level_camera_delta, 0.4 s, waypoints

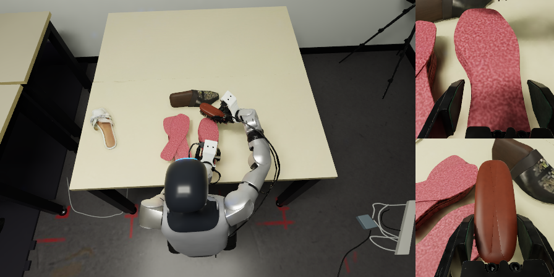R 27 880 573, -73 52 44, 54 6 84, 43. L -5 940 437, 9 48 87, 98 11 -16, 69. Camera 1031, -1 89 46, 100 1 0

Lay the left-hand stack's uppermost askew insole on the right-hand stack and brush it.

R511500493500498499457 L499493503501500500501
